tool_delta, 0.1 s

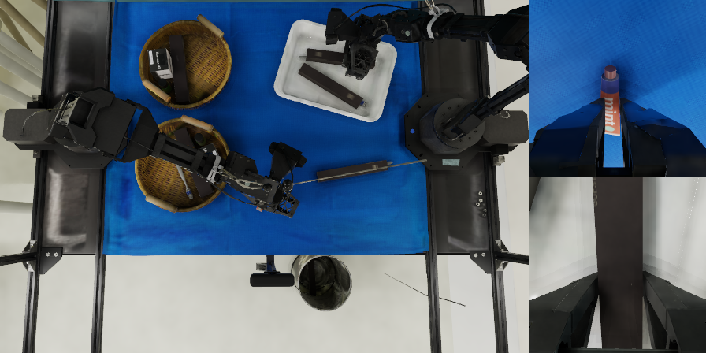R 225 941 434, -26 97 4, 17 0 99, 27. L 10 941 60, 3 100 0, 89 -3 -46, 8. Camera 958, 1 99 12, 100 -1 0

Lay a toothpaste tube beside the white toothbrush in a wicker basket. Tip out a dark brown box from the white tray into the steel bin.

R509499468500500500473 L498495493503499500492
